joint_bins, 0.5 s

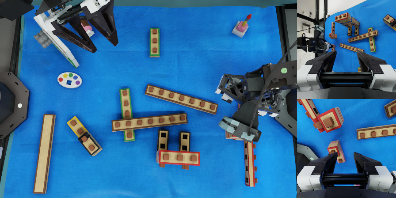R joints 3 -16 44 0 65 -62, -8 -240 92, 0 -6 -100, 42 90 -5, 40. L joints 32 -5 0 131 -90 -48, 51 101 327, -60 -46 -65, 0 82 -58, 51. Camera -163 15 770, 23 -1 -97, 0 -100 1

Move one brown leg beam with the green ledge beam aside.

131 171 74 126 147 200 159 128 128 128 128 128 128 208
